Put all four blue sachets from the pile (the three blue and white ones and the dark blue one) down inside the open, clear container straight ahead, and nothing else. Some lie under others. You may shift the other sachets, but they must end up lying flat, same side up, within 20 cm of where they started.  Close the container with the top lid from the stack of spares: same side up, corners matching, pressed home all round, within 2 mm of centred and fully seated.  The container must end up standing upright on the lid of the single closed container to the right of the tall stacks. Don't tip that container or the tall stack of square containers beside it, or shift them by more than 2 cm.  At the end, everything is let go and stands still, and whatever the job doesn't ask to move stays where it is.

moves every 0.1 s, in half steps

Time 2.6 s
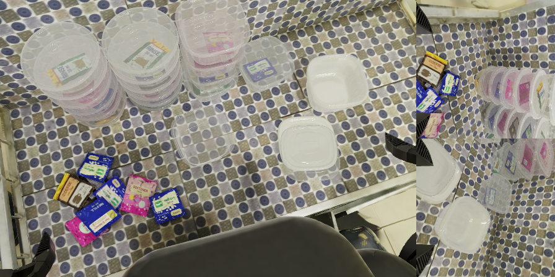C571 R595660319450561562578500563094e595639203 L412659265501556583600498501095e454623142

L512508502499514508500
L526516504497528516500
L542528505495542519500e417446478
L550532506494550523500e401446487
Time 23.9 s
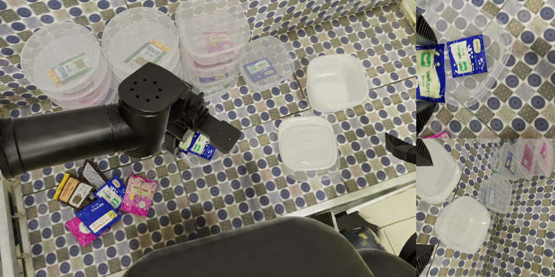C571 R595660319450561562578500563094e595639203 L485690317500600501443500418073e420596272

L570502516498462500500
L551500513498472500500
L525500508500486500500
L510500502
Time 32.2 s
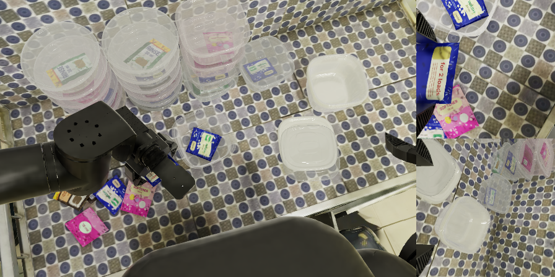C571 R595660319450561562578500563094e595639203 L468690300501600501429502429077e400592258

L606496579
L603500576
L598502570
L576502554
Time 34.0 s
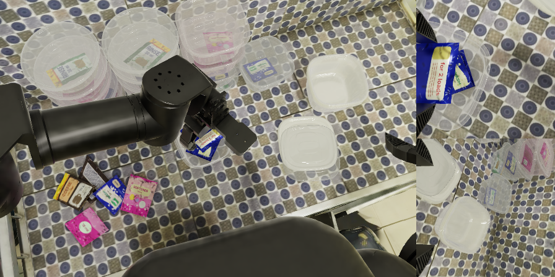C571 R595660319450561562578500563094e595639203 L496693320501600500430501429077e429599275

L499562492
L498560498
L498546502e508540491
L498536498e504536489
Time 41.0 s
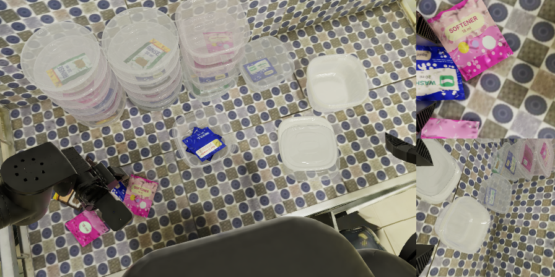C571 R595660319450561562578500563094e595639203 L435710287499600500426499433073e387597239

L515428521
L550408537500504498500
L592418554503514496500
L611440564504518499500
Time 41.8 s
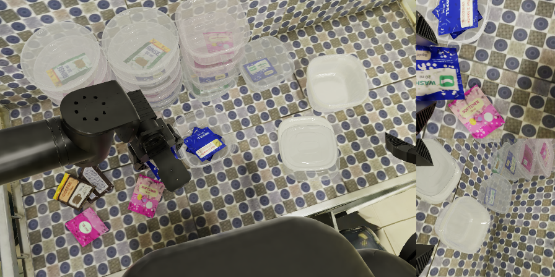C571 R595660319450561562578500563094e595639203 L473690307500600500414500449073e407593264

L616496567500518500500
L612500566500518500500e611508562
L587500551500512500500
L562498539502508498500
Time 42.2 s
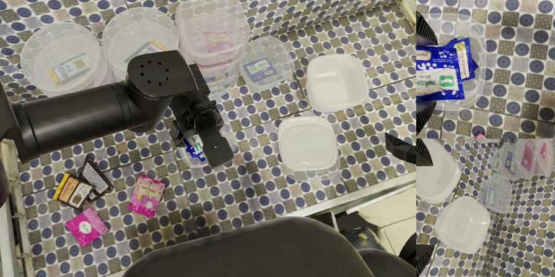C571 R595660319450561562578500563094e595639203 L493690319499600500409499460073e427595275

L529500519
L511498506
hold
hold
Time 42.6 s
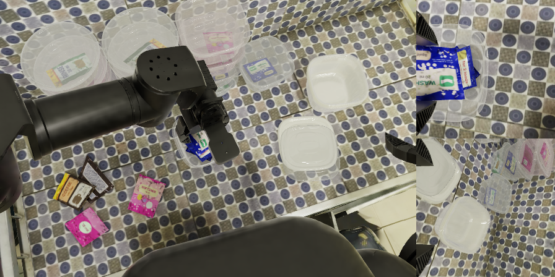C571 R595660319450561562578500563094e595639203 L495690320500600500408500460073e430595276

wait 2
L502526502
L502552502500502500500
L499564496
L499560496
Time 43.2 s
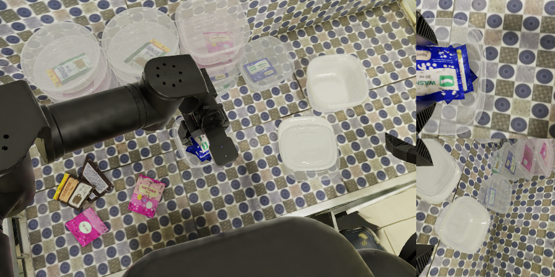C571 R595660319450561562578500563094e595639203 L496699321501600501408501461073e433600276

L498548498e514544492
L498536498e508542489
L501518496
L498506500
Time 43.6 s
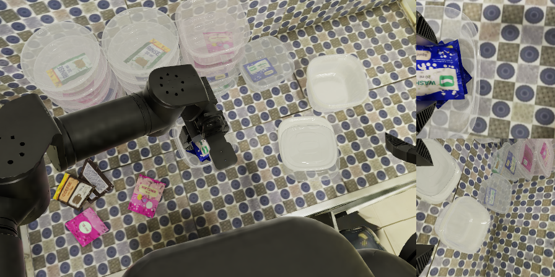C571 R595660319450561562578500563094e595639203 L496705320500600500408500461073e434606275

L498500502500500502514
L498500502500500502507
hold
hold
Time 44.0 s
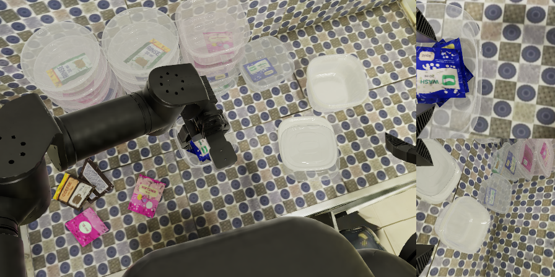C571 R595660319450561562578500563094e594639203 L496705321500600500408500461079e434606275

hold
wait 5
R494510489496510511494 L500464498
R490520478492520525494 L500428498
R485528469488530534486 L495398515502496498494
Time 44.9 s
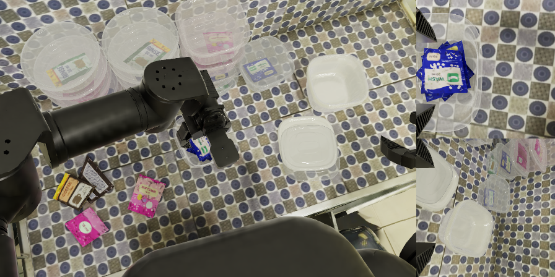C571 R593664316449558564583513554089e590639200 L495696320499600499408499461079e432602275

R484532463485536540489e477474447 L490388525502492498494
R480532460484538544484e517432424 L488410532502490498489
R490544450479536539488 L486436534502488498489
R491546448479536539484 L489470518500492500489e492500497
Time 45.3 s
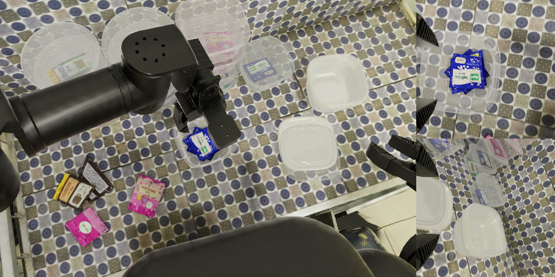C571 R589669309451548573585544528072e589629188 L493680325499600500411499455067e428595276

R484546451480536543488e518416440 L494488509502496500489e495510495
R484548449478536543484 L502502500500500498489
R483548448479534541489 L500500500500500498489
R482546452481536541484e507440469 L498500502500500500489
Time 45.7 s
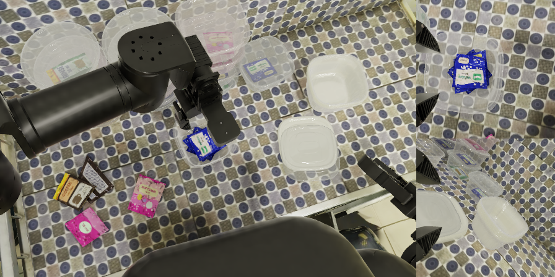C571 R586677300457543579570572499054e590615179 L493680325500600500411500455053e428596275

R480548450480536543488e506444475 L498500502500500500489
R477548447480534543484 L500500502500500500489
R478546452480536543488 L500498500500500500489
R481544458482536544484e500474490 L500498500500500498489e497514495
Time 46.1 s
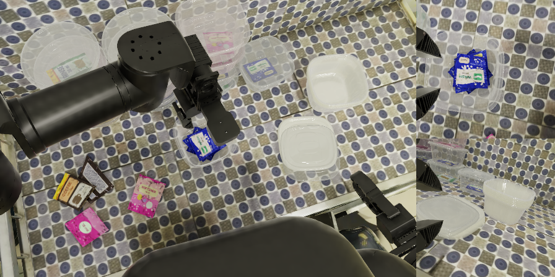C571 R582686292466541585539588474037e590608175 L493680326499600500411499455039e428596275

R482546460482536544488e503482494 L500500500500500498489e497516495
R481558470484528534488 L500502500500498498489
R479566480488518524493 L500500502500498500489
R486564500496510511500e517532521 L498498502500500500489
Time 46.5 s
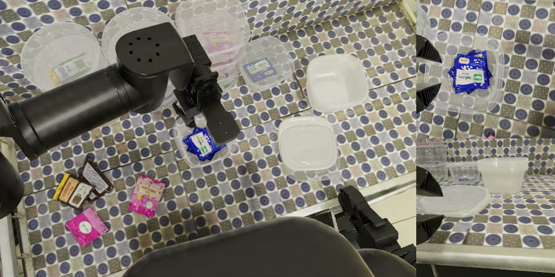C571 R579697287473542587513591460024e589609175 L493680326500600500411500454025e427598275

R488562510e533534530 L500498500500500500489
R489536506 L500498500500500500489
R494512501 L500498500500500500490
L500498500500500500491
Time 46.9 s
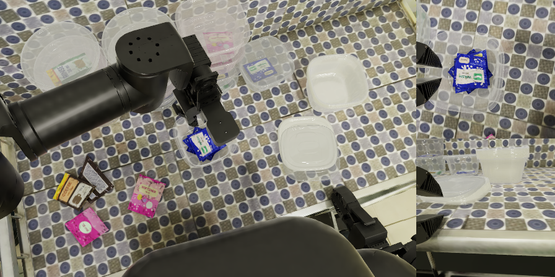C571 R578703288473542587513591460024e592613178 L493680326500600500411500454012e427598275

L502498500500500500493
L502498500500500500495
L502498502500500498495
hold
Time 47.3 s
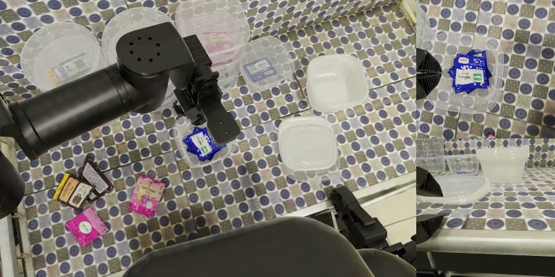C571 R578703288473542587513591460024e592613178 L493680325500600500411500455000e427598275

hold
hold
hold
L498500500500500500504
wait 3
R493504517
R486508534500504500500
R486506536
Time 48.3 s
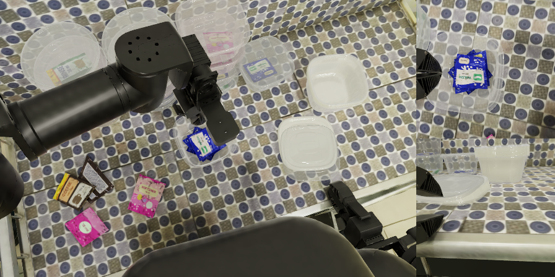C571 R577705292474542587512591460024e593616180 L493680326500600500411500455000e427598275

R487502528e536508525
R491500527e550500529
R484502522
R490502512
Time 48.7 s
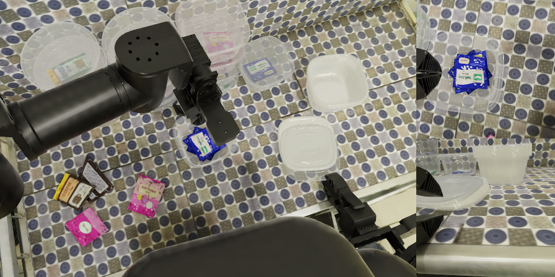C571 R575705297475542587512591460024e598617184 L493680326500600500411500455000e427598275

R497498506e511500506
R500500500500500502492e511496504
R498500498500500502492
R500500498498500500486
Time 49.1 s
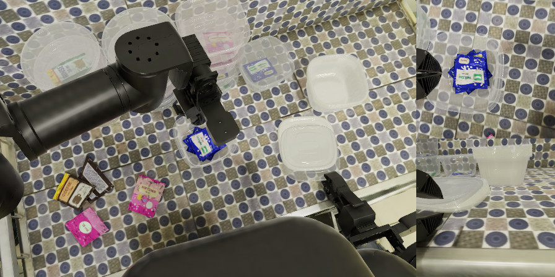C571 R574705297474542587512591460016e599618185 L493680326500600500411500455000e427598275

R500500498498500500488
R500500498500500500490
R502502498500500500492
R502502498500500500495
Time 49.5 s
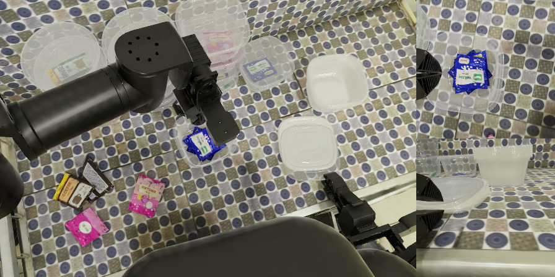C571 R574705298474541587512591460010e599617185 L493680326500600500411500455000e427598275

R500502498498500500495
hold
hold
R503504496
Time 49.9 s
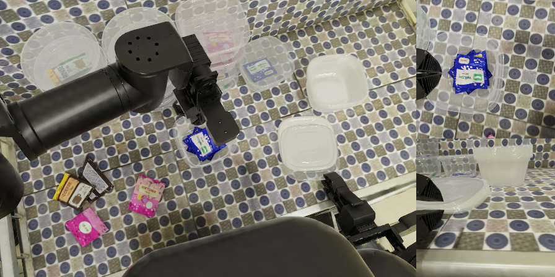C571 R574704298474541587512591460010e599617185 L493680326500600500411500455000e427598275

R503504496
R503502496
R503502496
R503504496
R502504498
R502504498
R503504496
R503504496
R502504498
R502504498
R502490498511500504490
R502476498523500506490
R501474496527502507491
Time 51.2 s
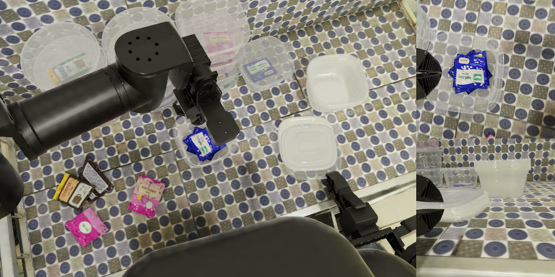C571 R575701298473532591510595469008e599618184 L493680326500600500411500455000e427598275

R499474496527502509493e523504518
R496476497527500509494e530506525
R492478499527498509495
R471470503519496507495
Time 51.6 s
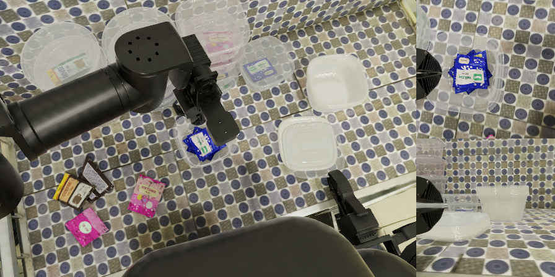C571 R573695298472509595503600491005e602620188 L493680326500600500411500455000e427598275

R454462508511492504500
R418448516506486503496e519490507
R393444520500482500496e523490510
R373452521498478502496
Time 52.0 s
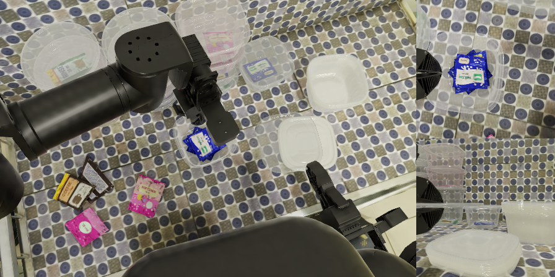C571 R555686301461508592504600493005e603620190 L493680326500600500411500455000e427598275

R373466521498478502496
R370480526500478502496
R368492526500478502496
R372496525500478502496
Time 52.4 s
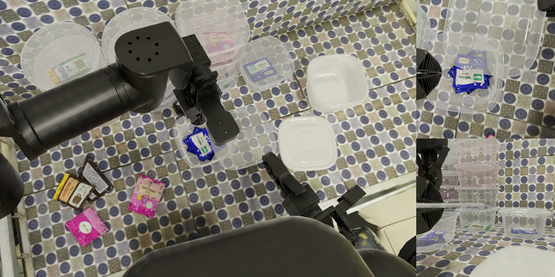C571 R529683306447510584505600492005e600628195 L493680326500600500411500455000e427598275

R380498524500480500496
R408498519500486500496
R433496513500490502496e495532540
R466500506500494502496e505516527
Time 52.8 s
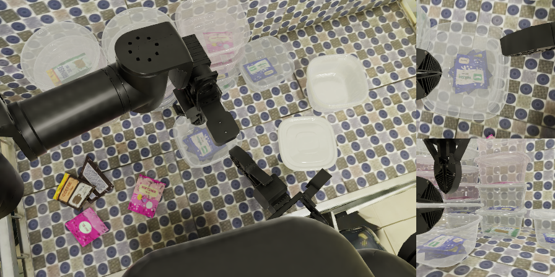C571 R512684309439510579506599492005e597636202 L493680326500600500411500455000e427598275

R487498502
hold
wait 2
R496508499500506500496
R494520501500512500496
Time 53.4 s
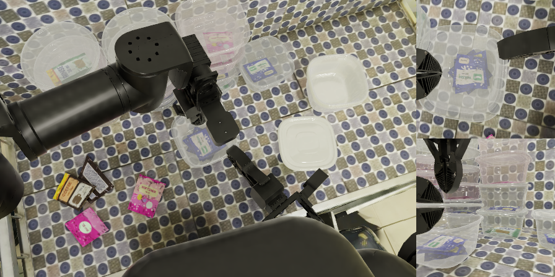C571 R511685309441510580506600492005e596638202 L493680326500600500411500455000e427598275

R494522499500510500496
R498516500e504508515
R500514500e516506523
R496514499
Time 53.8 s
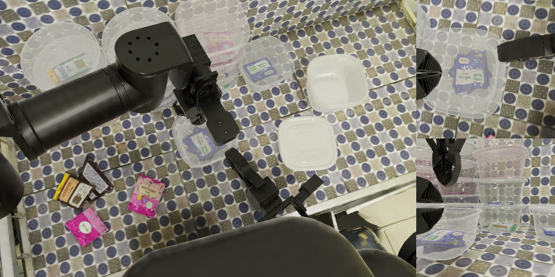C571 R510688309443510582506600492005e594639204 L493680326500600500411500455000e427598275

R498508500
hold
hold
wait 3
R500500500500500500514
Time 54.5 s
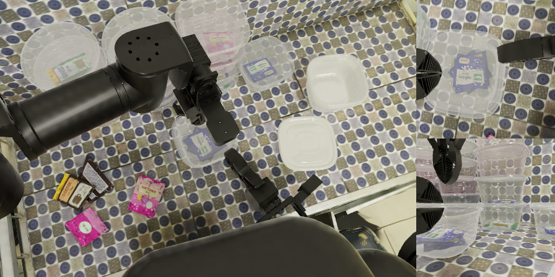C571 R510689309443510582506600492005e594639204 L493680326500600500411500455000e427598275

R500498500500500500506
R505502495
R508508487e517494507
R516512476e522488502
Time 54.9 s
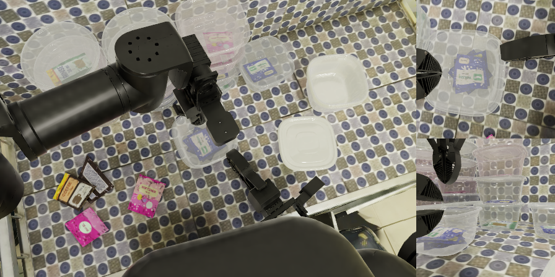C571 R511689308444509582505600493011e596639204 L493680326500600500411500455000e427598275

R516514466
R498518463504504503508
R480522462507506505508
R480516474503504505506
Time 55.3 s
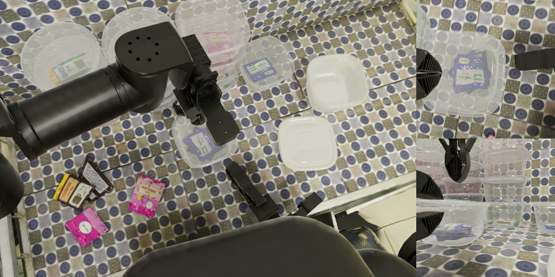C571 R511692301445505584503600496017e594638202 L493680326500600500411500455000e427598275

R495508493
Re507502509
Re507502509
hold
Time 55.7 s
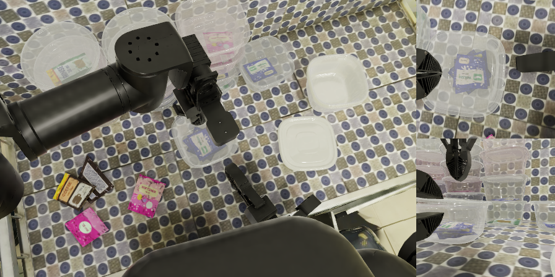C571 R510693301446505584503600496018e593639202 L493680326500600500411500455000e427598275

hold
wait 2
L511522482
L521542463
L519552463
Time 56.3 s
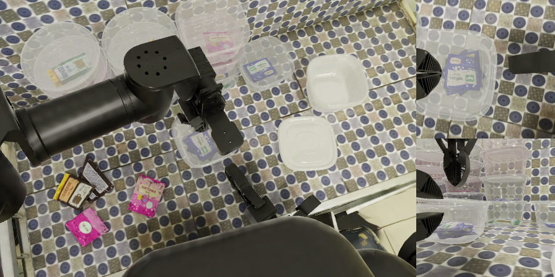C571 R510693301446505584503600496018e593639202 L495685322500600500411500455000e427600274

L512548478
L506534491
L505522495
L502516500
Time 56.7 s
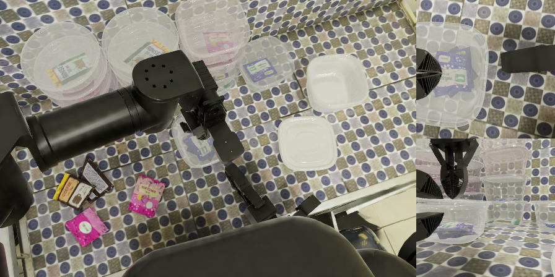C571 R510693301446505584503600496018e593639202 L496691320500600500411500454000e428603274

L502516498
L503512496
L503508496e503514496
L502502498e503512496
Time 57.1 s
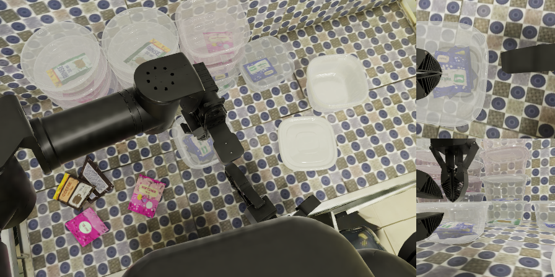C571 R510693301446505584503600496018e593639202 L496692320500600500411500455000e428605273

L502502498
hold
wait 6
R496500511 L491470492500500500514
R490502521 L482440487500500500506
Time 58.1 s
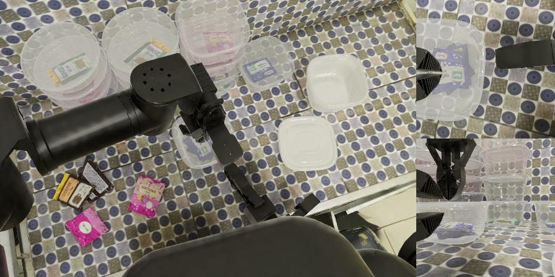C571 R510693302446505584503600496018e593640203 L495689318500600499411499455004e425604272

R490500523 L442442470502498500511
R491502519e506510523 L406462447502500498507
R493502515e508510526 L386476434500500500518
R490502512 L388476432502500500514
